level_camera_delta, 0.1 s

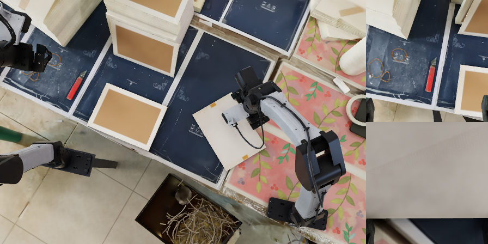R 231 1048 218, 3 100 2, -51 0 86, 97. L -408 749 317, 10 89 44, 97 0 -23, 98. Camera 1062, 0 99 17, 100 0 0

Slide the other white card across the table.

R460506493497472502501 L500500500500500500501
